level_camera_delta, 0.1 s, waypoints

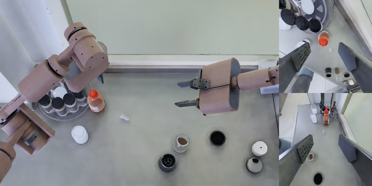R 129 967 389, -70 70 11, 15 -1 99, 58. L -158 1040 447, -1 100 -1, 72 1 69, 64. Camera 1230, 0 93 38, 100 0 0

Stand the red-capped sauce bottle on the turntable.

R500503498499502499501 L501500500500500500499
